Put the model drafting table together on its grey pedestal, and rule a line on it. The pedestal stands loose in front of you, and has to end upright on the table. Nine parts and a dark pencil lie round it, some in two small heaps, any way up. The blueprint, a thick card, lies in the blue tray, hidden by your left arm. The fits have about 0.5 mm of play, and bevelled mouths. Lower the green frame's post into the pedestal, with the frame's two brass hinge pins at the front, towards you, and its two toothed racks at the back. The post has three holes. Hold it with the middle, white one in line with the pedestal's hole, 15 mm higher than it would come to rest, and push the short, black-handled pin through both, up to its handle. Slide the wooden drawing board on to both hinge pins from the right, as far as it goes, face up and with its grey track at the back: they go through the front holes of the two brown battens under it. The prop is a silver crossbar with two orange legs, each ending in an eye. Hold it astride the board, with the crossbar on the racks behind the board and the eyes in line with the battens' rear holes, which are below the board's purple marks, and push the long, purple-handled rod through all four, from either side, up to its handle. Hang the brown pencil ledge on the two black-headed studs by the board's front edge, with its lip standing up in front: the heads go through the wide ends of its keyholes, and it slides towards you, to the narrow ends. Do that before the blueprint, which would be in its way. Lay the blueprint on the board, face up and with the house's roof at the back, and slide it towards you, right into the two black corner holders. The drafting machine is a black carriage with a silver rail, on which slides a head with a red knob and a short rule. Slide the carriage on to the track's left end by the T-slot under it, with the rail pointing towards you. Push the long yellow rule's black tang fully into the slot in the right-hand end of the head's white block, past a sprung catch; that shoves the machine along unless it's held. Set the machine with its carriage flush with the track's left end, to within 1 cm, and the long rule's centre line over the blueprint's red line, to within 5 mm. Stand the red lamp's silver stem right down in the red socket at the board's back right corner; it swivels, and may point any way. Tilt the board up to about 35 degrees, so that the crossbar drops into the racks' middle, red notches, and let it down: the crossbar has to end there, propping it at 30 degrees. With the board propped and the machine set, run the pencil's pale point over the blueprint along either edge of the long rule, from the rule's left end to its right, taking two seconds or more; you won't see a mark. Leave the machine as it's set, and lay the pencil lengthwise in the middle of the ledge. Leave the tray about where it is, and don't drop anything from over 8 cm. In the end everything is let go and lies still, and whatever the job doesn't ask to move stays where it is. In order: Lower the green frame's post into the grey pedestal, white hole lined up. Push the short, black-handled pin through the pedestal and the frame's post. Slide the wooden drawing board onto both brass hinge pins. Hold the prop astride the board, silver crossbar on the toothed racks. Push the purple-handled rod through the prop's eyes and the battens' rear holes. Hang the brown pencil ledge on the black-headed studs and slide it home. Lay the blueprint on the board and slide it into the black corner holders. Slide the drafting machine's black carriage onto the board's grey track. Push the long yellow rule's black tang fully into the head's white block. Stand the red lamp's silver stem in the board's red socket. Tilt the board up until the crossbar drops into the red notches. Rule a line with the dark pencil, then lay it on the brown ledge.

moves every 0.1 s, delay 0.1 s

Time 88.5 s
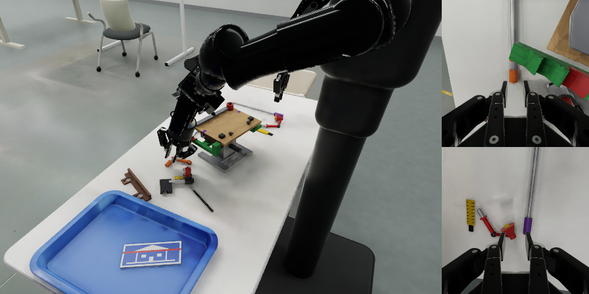C537 R559650525491598485452483414032e603540540 L459660444467593515415464537027e500560392

R511519509502504496500
R509517507502503497500
R508515506501502497500
R508514505501502498500
R508513505 Le499496503
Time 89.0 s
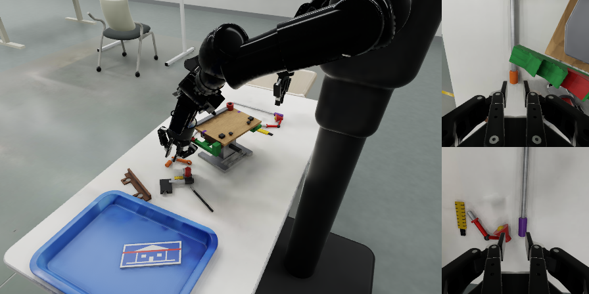C537 R560655525492599486449484416032e602543539 L459660445467593515415464538027e500560392

R507512505 Le499495503
R507510505
R507508505
R507506505
R506505505
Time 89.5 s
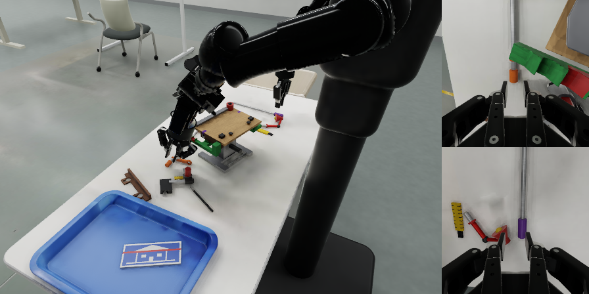C537 R561657525492599485448483416032e602544539 L459660444467593515415464538027e500559393

R506504505
R506503505
R506503505
R505502504
R503501503
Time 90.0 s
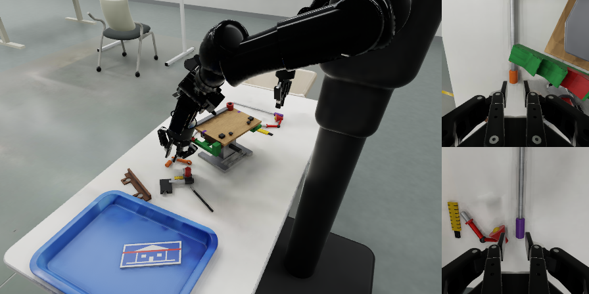C537 R562658526493599486448485416032e602545539 L459660445467593515415464538027e500559393

R502500502
hold
hold
hold
hold
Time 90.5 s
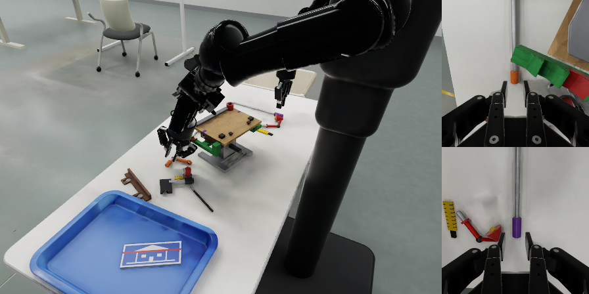C537 R562658527494599487448486416032e602545539 L459660445467593515415463538027e500559393

L500501498
L500501498
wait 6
R499502500499500501500 L500502501
R500503500498500501500 L499503501
R500505500497500502500 L498505501
R502506501496500502500 L498507502
R503506501496500502500 L499506502
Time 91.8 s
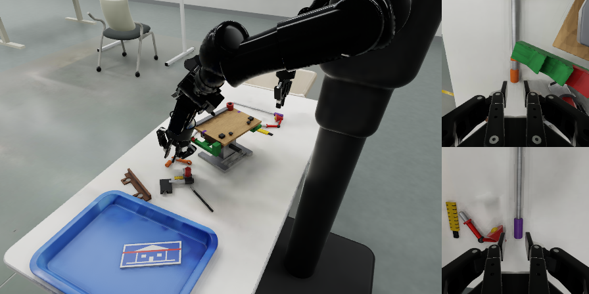C537 R562658527492598484448482416032e602545539 L458661444467593515415464537027e500560394

R503507500 L499506502
R503508500 L499506503
R503509500 L498507503
R502510499 L498507503
R502511498 L498508503
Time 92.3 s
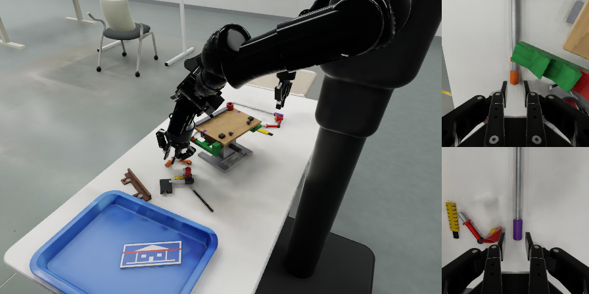C537 R562660527490598482448480417032e602546538 L458663445467593515415464537027e501561395

R501511498 L498508503
R501511497 L498508503
R501510498 L498508502
R502510498 L498507502
R502511498 L499507502
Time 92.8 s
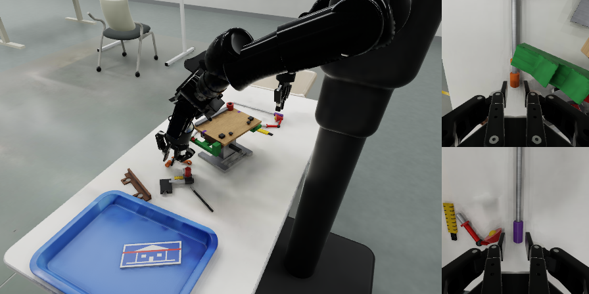C537 R562662526490598482448480417032e602548538 L457665445467593515415464537027e503563397

R502511498 L499506502
R502511498 L499506502
R502511498 L499505502
R502511498 L499505502
R502510498 L499504502
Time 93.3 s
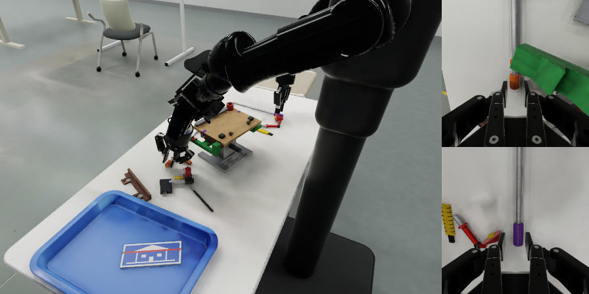C537 R561664526490598482448480417032e601550537 L456666445467593515415464537027e504565398

R502510498 L500504502
R502509498 L500504502
R502508498 L500504502
R502507498 L500503502
R503505499 L500502502
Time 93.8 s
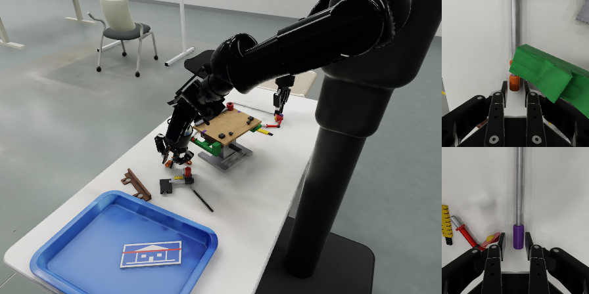C537 R561666526490598482448480417032e600551536 L456667445467593515415464537027e505566399

R503504499 L500502502
R503504499 L500501502
R503503499
R500500500 L500500500
R500500500
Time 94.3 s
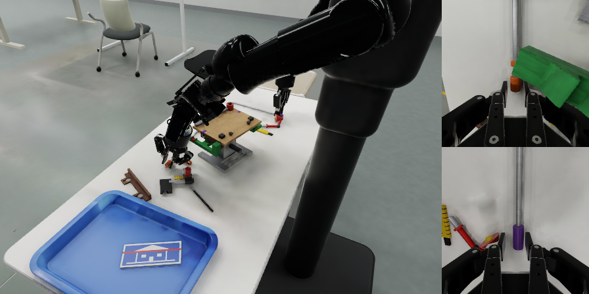C537 R561667525491598482448480417032e600552536 L456668446467593515415464537027e506567400

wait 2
R501500500
R502501500
R502502500
R501503500
R501503500
R501503500
R500500500
hold
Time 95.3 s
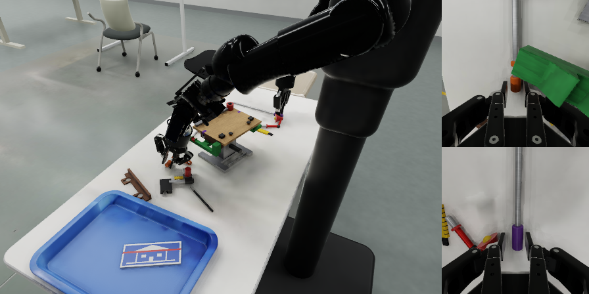C537 R562667525491598482448480417032e600552535 L456668446467593515415464538027e506567400

L500499500
L500498501
L500497501
L499496501
L499495502
L498495502
L498495503
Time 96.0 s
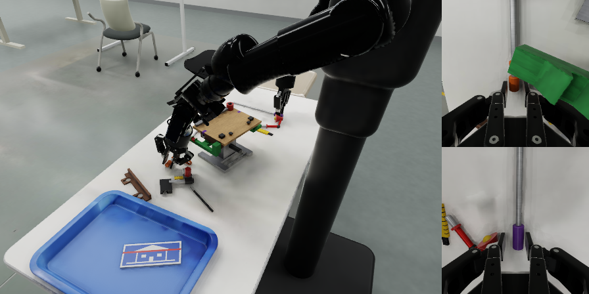C537 R562667525491598482448480417032e600552535 L456668445468593515415464538027e506567400

L497496502
L498496502
L498497502
L498497502
L497497503
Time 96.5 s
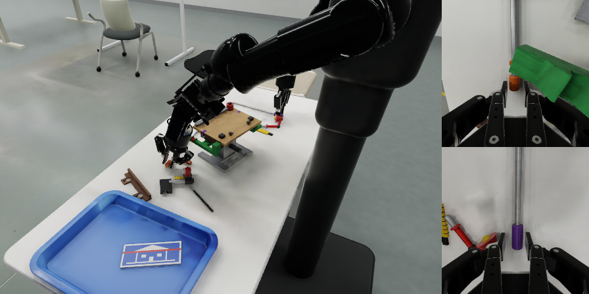C537 R562667525491598482448480417032e600552536 L456667446468593515415464538027e505566399

L498498502
L498498502
hold
hold
hold
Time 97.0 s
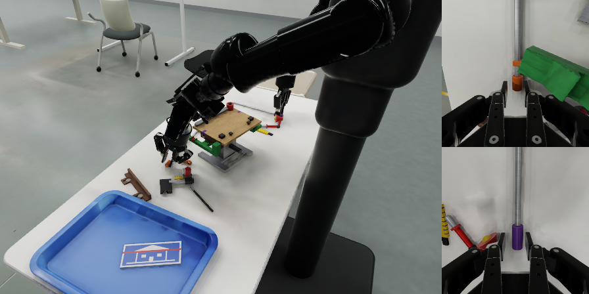C537 R562667525491598482448480417032e600552536 L455666446467593515415464537027e505566400

hold
hold
hold
R500502500 L501502499500500500492
R501503500 L501502499500500500492
R501503500 L501502499500500500494
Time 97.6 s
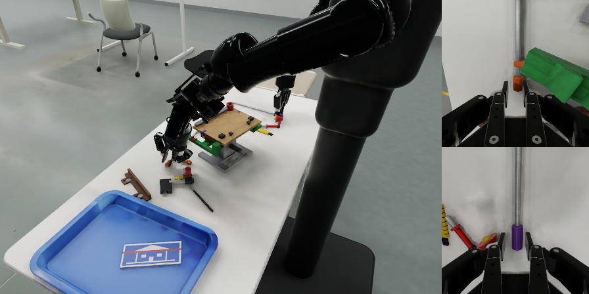C537 R562667526491598483448480417032e600552536 L455666446467593515415464537020e505566400

R501502498 L501502499
R502502498500500500468 L501502499500500500481
R502502498500500499468 L501502499500500500482
R502502498500500499482 L501502499500500500488
R502502498500500499485 L501502499500500500489
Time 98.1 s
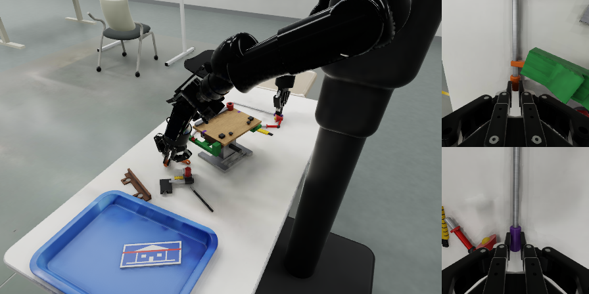C537 R561667526491598483448480417016e600552535 L455666446466593515415463537012e505566400

R502502498500500499485 L501502499500500500489
R502502498500500500485 L502502499
R502500498 L502500499
R502499498 L502499499
R502494498 L502494499
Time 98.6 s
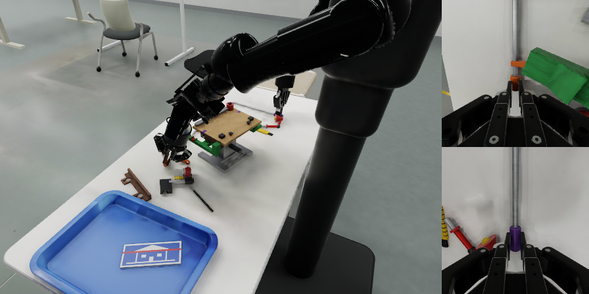C537 R561667526491598483448481417016e600552536 L455666446466593516415462537012e505566399

R502489498 L502489499
R502483499 L502483499
R500478502 L500478500
R498481502 L499480500
R498485502 L498484501
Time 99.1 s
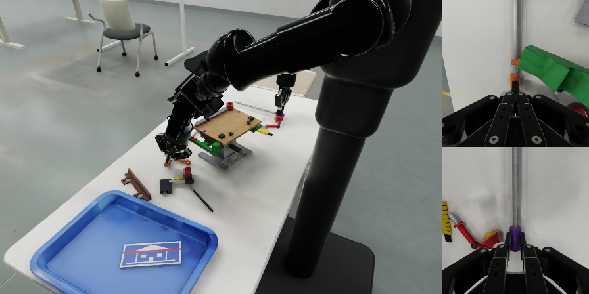C537 R562664525491598483448481417016e601550537 L456664446467593515415464538000e503563397

R498490501 L498488501
R499493501 L498492501
R499495501 L498494501
R499496501 L497495501
R499497501 L498496501
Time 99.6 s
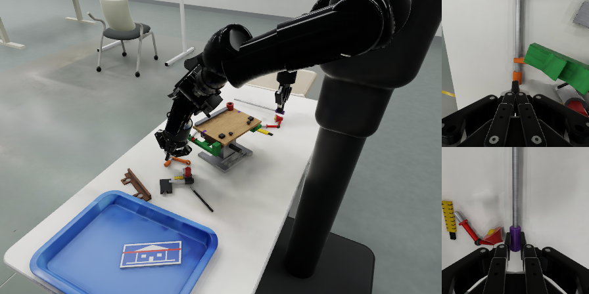C537 R562662525491598483448481417016e602548538 L456661446467593515415464538000e501561396

R499498501 L498497501
hold
hold
hold
hold
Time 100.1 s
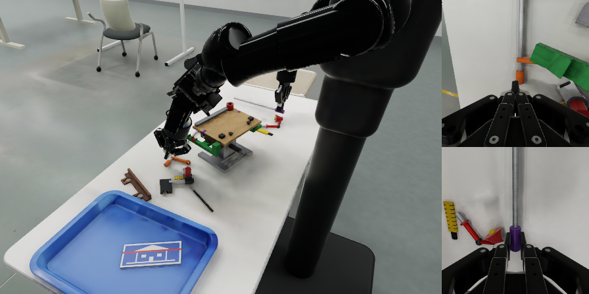C537 R562661526491598483448481417016e602547538 L455660446466593515415463537000e501560396

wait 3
L501502500
L501502500
L501502500
L502502499
L502501499
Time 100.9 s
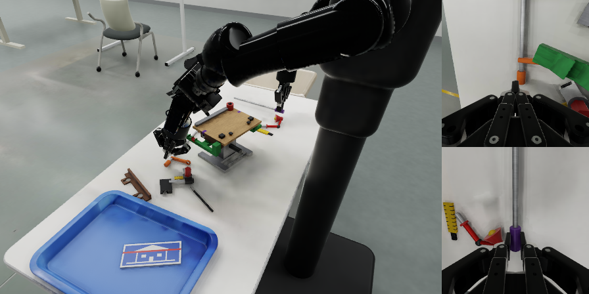C537 R562661526491598483448481417016e602548538 L455660446466593515415463537000e501560396

hold
hold
hold
hold
hold
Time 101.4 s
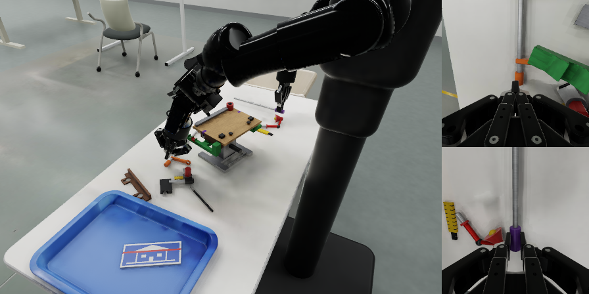C537 R562662525491598483448480417016e602548538 L456661446467593515415463538000e501560396

hold
hold
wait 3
L499500501500500500530
L499500501500500500530
L499500501500500500521
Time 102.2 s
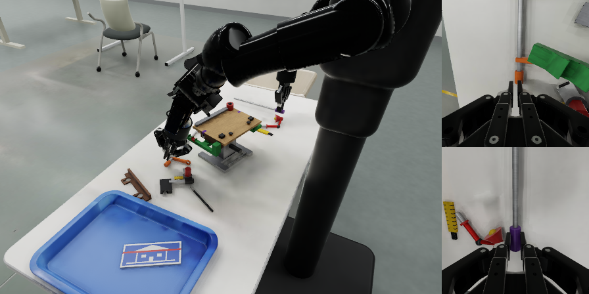C537 R562662525491598483448480417016e602548538 L456661446466593515415463537027e501560396

L500500501500501499505
hold
hold
hold
L503503499501501502500
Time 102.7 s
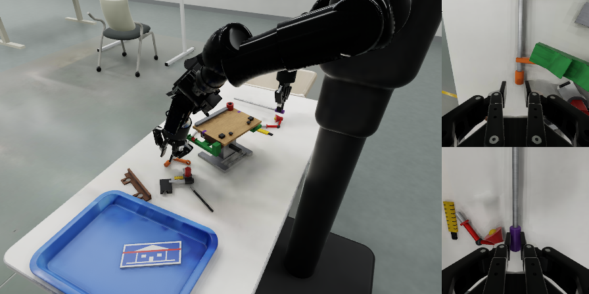C537 R562662525491598483448480417016e602548538 L456661446467593515415464538030e501561396

L506506497501501504500
L504510498501501504500
L502515497
L500516499
L498517500
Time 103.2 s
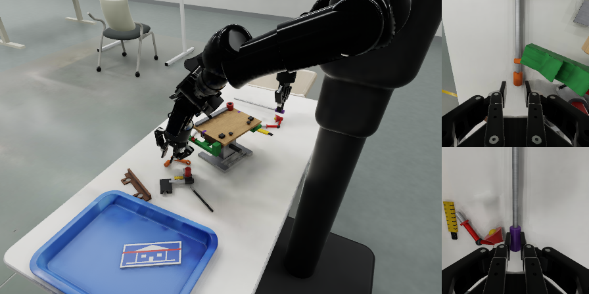C537 R562662525491598483448480417016e602548538 L456663446465592516416461538030e502562396

L498515500
L499513500
L500510499
L500507499
L501506499500500499486
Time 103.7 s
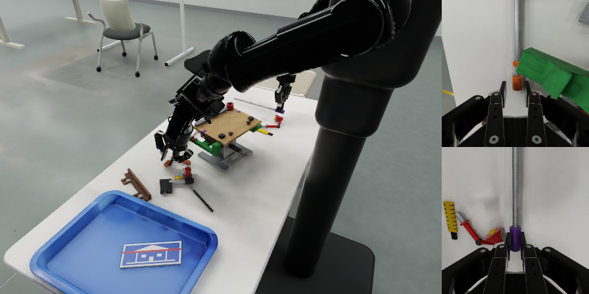C537 R562662525491598483448480417016e602548538 L455666447464592517417460539030e504565398

L501506499500500498486
L502506498499499498491
L502505497
L505504496498498497500
L506503496498497496500
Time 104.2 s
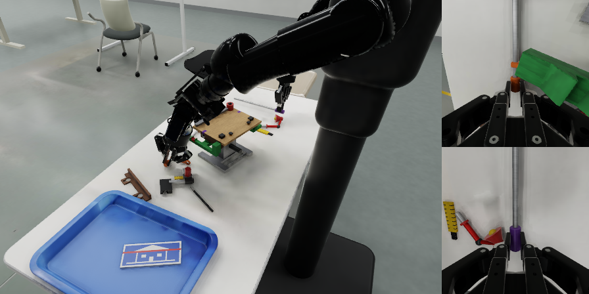C537 R562662525491598483448480417016e602548538 L455667446465592516416462539016e505566399

L508503495498496496500
L509503495498496495500
L510503495498496494500
L509502496498496495500
L508502497499496495500
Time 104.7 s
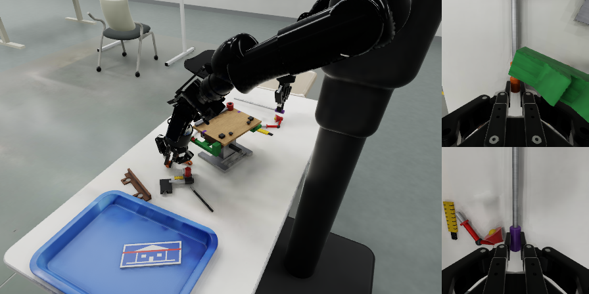C537 R562662525491598483448480417016e602548538 L457668445469594513413466537016e506567400

L506502497499497496500
L505501498499498497500
L504501499
L503501499
L503500499
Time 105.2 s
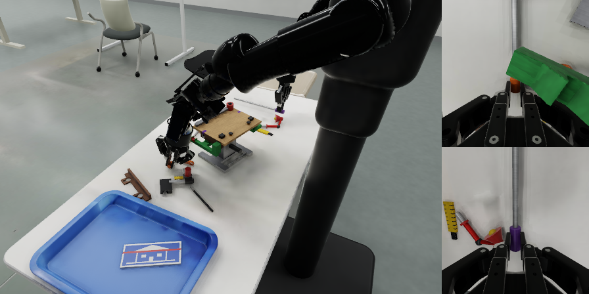C537 R562662525491598483448480417016e602548538 L458668445471595512412469536016e506567400

L502500500
hold
hold
hold
hold
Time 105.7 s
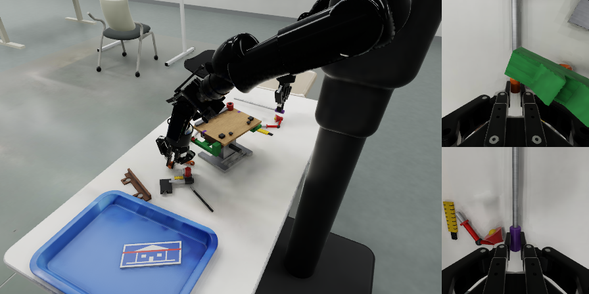C537 R562662525491598483448480417016e602548538 L459668444472595511411470535016e506566400

hold
L500500500501500501484
L500500500501500501484
L499500500501500501486
L499500500500500500486
L499500500500500500486
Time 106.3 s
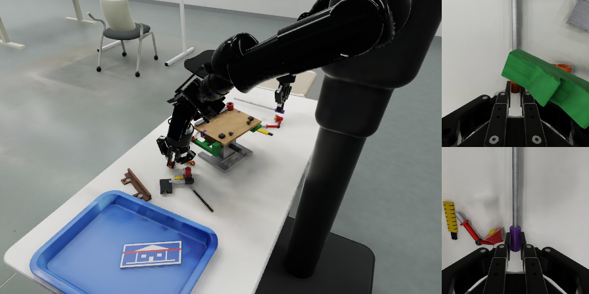C537 R562662525491598483448480417016e602548538 L459668445471595512412469535016e505566400

L499499500
L499497499
L498492500
L498489500
L496486501
L496486501
L497487501
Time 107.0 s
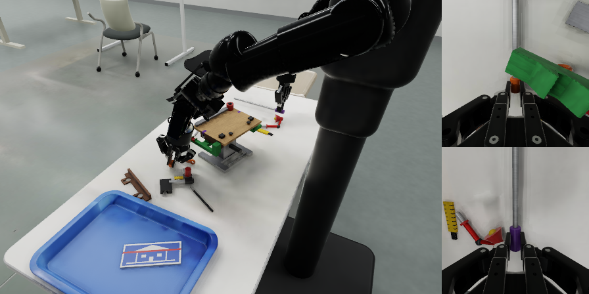C537 R562662525491598483448480417016e602548538 L459666445472595512411470535016e504564399

L498487500
L498488500
L498488500
L498488500
L498490501
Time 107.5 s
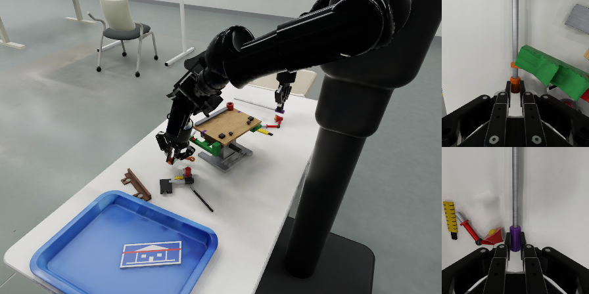C537 R562662525491598483448480417016e602548538 L459663445472595512411470535016e502562398

L498493501
L498495501
L498496500
L498497500
L498497500
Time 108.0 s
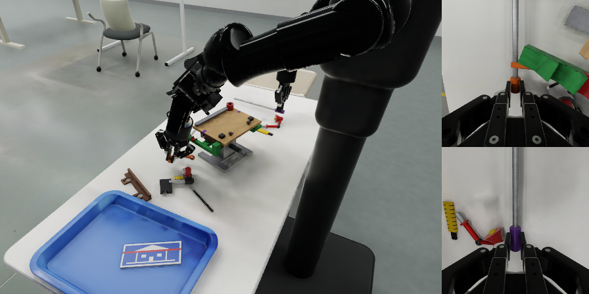C537 R562662525491598483448480417016e602548538 L459662445472595512411470535016e501561397

L498498500
L499499500
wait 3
R500489500501497500490 L496490499
R500478500501494500490 L491479497
R500469500503486500490 L483464493501502499490
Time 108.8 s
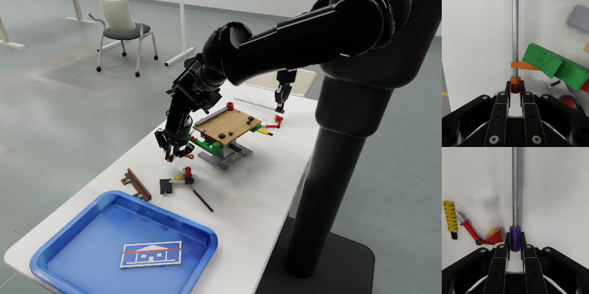C537 R562660525491598483449481416016e602546538 L458660445471595512412469535016e500558396

R500464500504480500490 L477453488502503498490
R500465500505477500490 L477446488502505497490
R501467500505476500490 L479441489502507496490
R501471500505477500490 L482442490501507496490
R501473500505477500490 L489440496500509496490
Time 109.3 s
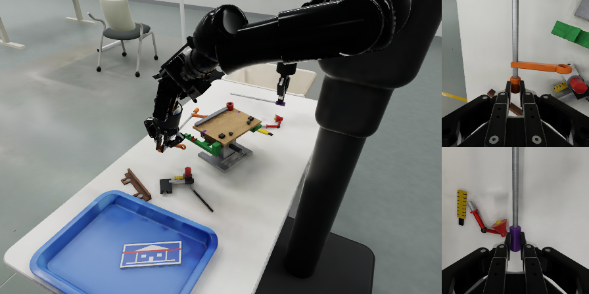C537 R562650525494599486468485406016e603539540 L451644442475596515412471538016e496547391

R501475500505477501490 L496439501499509496490
R500477499505478501490 L501440505498510497490e497450499
R500479499505477501490 L509442510497511497490e500449505
R500481499505477500490 L517444514496512498490
R500483500504478500490 L522448517495512498490
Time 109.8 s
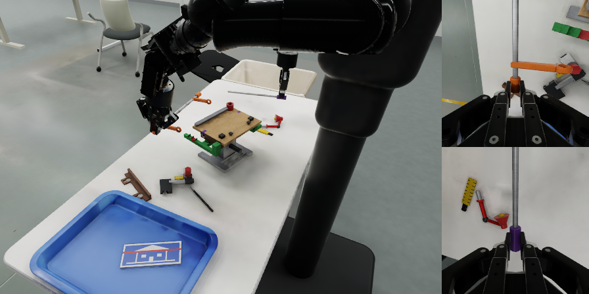C537 R562645525496599489487489401016e602534541 L451629444478596516415474546016e495536391

R500484500505477500490 L532457519492515499490
R500485500505476500490 L540465520489516500490
R500487499505478500490 L540474518488516501490e515462530
R500488499505476501490 L540487514489514501490e516469532
R500489499505473501490 L537498510489512502490
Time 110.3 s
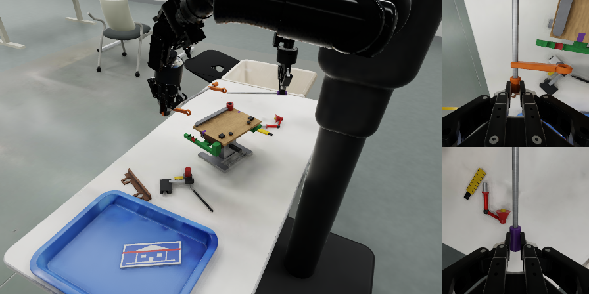C537 R561641525497600493509493401016e601531541 L460618450481598511423478560016e497525395

R500491499506471501490 L533509506491510502490
R500492499506470501490 L527515504492508502490
R500495499505476500490 L520515503494506501490e510496523
R500496498504479500490 L514517501495504501490e509500521
R499498498504482500490 L509518501497503501490
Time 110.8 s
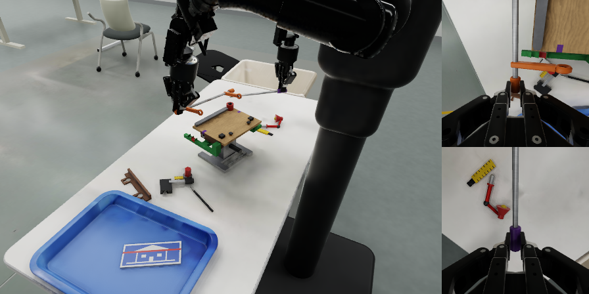C537 R561638525498600498536499407016e600528541 L468621452480598505429482568016e500522402

R499499498503484500490 L507518500498502500490
R499499498503486500490 L504517500
R499499498502488500490 L503515499
R499500497502490500490 L502515499
R499500498501491500490 L502514499
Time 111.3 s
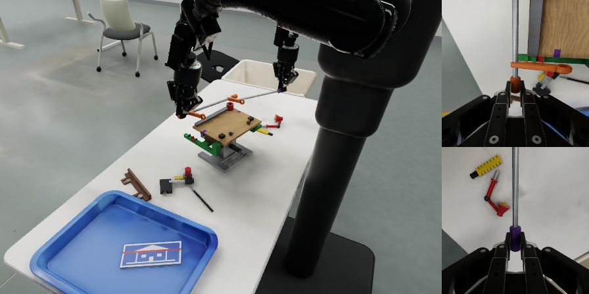C537 R561638525498600500547501412016e599527540 L470625452480598504430482569016e501522406

R499500498501493500490 L502512499e503505508
R499500497502487500490 L501510499e503503507
R499500497504482500490 L501507499
R498500496505476501490 L500505499
R498500496506472501490 L500503499
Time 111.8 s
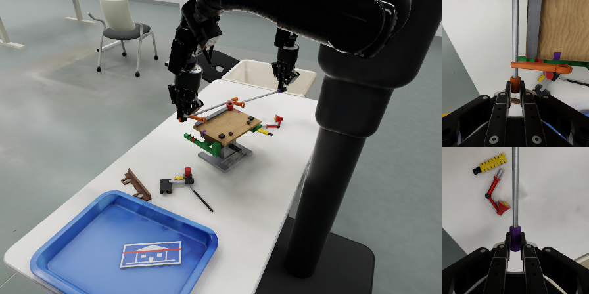C537 R561638525497600503559504419016e597526540 L470627452480598504429483569016e502524407

R498500496504477501490e487492495
R499500497503483500490e489493495
R499500498502489500490
R499500498501493500490
R499500498501496500490
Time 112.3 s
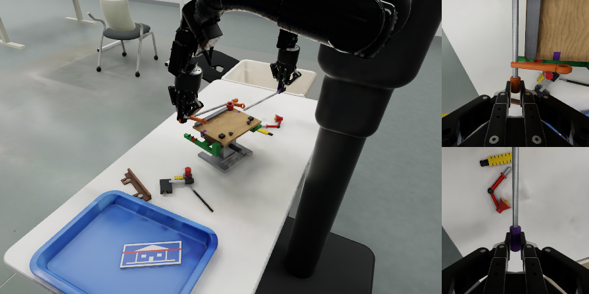C537 R561638525496600505570507429016e595525539 L470628451480598504430483569016e502524407

hold
hold
hold
hold
hold
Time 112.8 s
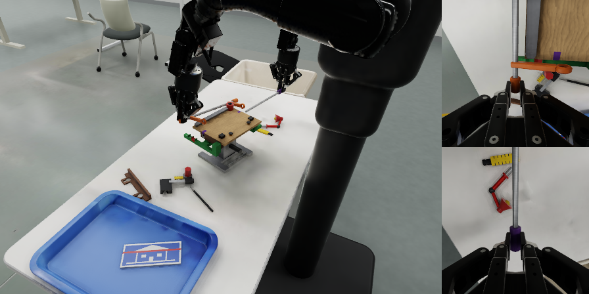C537 R560638524496600506572507431016e594524538 L470628452480598504430483569016e502524407

hold
hold
hold
L500502499
L500504499501500498490
L500506499502500498490
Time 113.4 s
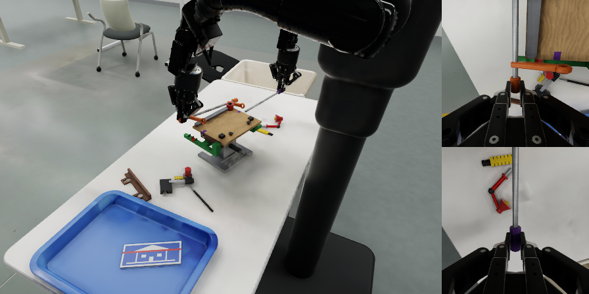C537 R560638524496600506572507431016e594524538 L470628452480598504430483569016e502524407

L500508498503500497490
L500510498502500497490
L500511499502500498490
L500511499
L500511499
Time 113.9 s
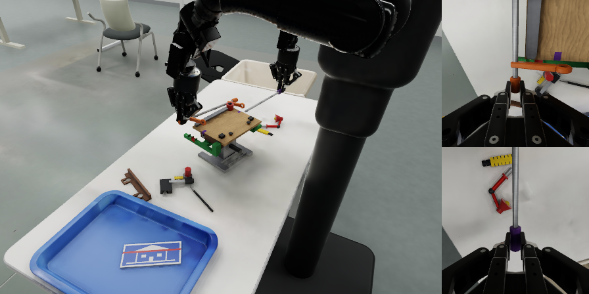C537 R560638524496600506571507430016e594524538 L470629451482598506429483569016e501525406

L500511499
L500511500
L499509499
L499507498
L498506496
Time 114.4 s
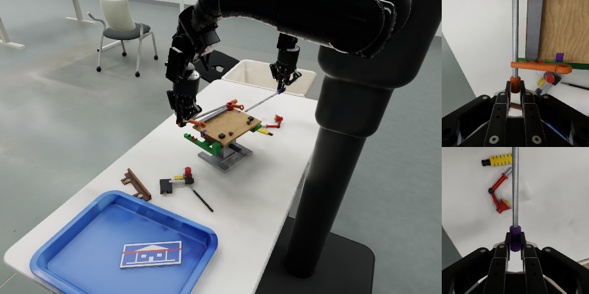C537 R560638524496600506571507430016e594524538 L469631451482598506429483568016e501527406

L497505495
L496504495
L496504494
L495503494
L495503493
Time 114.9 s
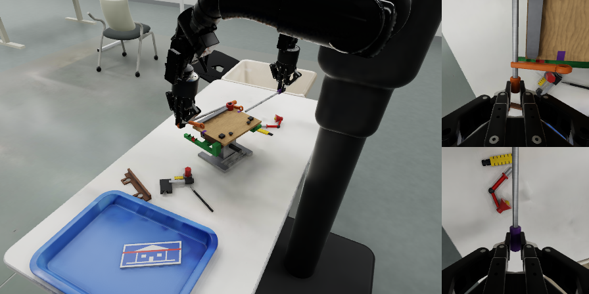C537 R560638524496600506571507430016e594524538 L469632451483598507429483568016e500527406

L496503494
L500500500
L500500500500500500490
hold
L500500501
hold
L500502499
L500504498
L500506496
L500505496
L500508496500500498490
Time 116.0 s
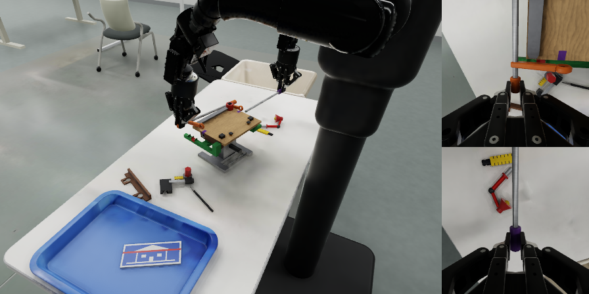C537 R561638524496600506571507430016e594524538 L468632451483598508429482568016e500528405

L501509496501500497490
L500509496
L500510497502500497490
L500510497502500497490
L500509497
